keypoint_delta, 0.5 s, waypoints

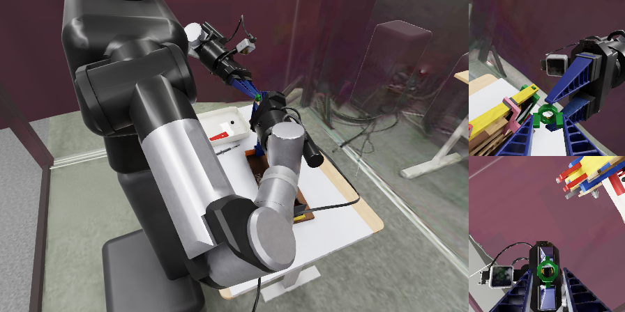R 71 460 671, -6 20 98, -47 86 -20, 34. L 62 459 688, 66 19 -73, -58 -48 -66, 32. Camera 821, 0 72 69, 100 0 0

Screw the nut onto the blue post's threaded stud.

R500502509497506499501498501 L500500500518515521482485479
